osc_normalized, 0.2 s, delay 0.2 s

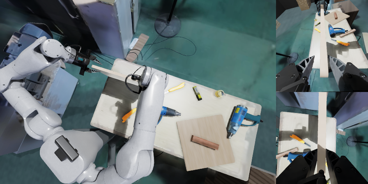R 505 14 323, 5 29 -96, 88 44 18, 16. L 394 247 325, 43 -51 -75, -87 -45 -20, 40. Camera 345 -118 1068, 14 14 -98, 70 -71 0

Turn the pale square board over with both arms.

[0.000, 0.000, 0.000, 0.000, 0.000, 0.000, 1.00, 0.000, -0.004, -0.008, -0.210, -0.105, -0.047, 0.01]
